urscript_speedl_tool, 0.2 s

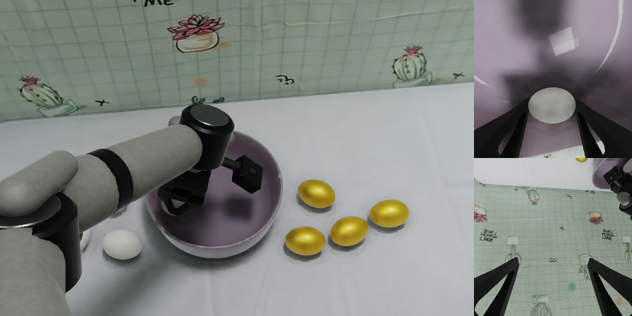R 274 448 315, -18 60 78, -98 -3 -21, 89. L -91 809 449, -26 96 -10, -12 -13 -98, 59. Camera 848, 0 84 54, 100 0 0

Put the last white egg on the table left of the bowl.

speedl(in_tool([0.000, 0.000, 0.000, 0.00, 0.00, 0.00]), a=5) # right
rq_move(3) # right
speedl(in_tool([-0.003, 0.007, -0.142, -0.02, 0.03, 0.02]), a=5) # left
rq_move(117) # left
